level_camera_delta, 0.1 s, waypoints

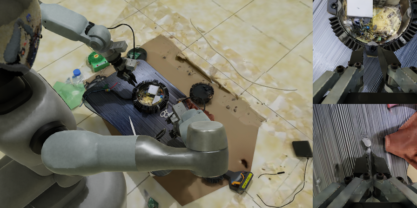R 83 1155 590, -18 93 32, 86 -1 51, 5. L -98 1091 827, 45 88 -13, -28 0 -96, 20. Camera 1187, 0 84 55, 100 0 0

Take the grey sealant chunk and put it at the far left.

R444476531501490501495 L496499492500500500501
